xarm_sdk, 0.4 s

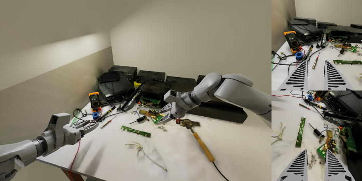R 346 -119 106, 33 44 -84, 93 -27 23, 61. L 288 266 114, 81 -36 -47, -35 -93 10, 54. Base. Camera -115 28 586, 84 0 -54, 0 -100 0
right.set_servo_cartesian([346.2, -119.2, 105.5, 164.6, -30.0, 81.7])
right.set_gripper_position(435)
left.set_servo_cartesian([287.7, 265.7, 114.1, 168.3, -61.2, -10.5])
left.set_gripper_position(379)
base.move(0.0, 0.0, 0.0)

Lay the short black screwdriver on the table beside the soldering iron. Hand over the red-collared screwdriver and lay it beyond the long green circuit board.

right.set_servo_cartesian([381.3, -91.3, 98.7, 168.7, -22.4, 93.2])
right.set_gripper_position(324)
left.set_servo_cartesian([302.1, 266.7, 95.7, 173.1, -59.0, -20.8])
left.set_gripper_position(258)
base.move(-0.1, 0.1, 0.0)
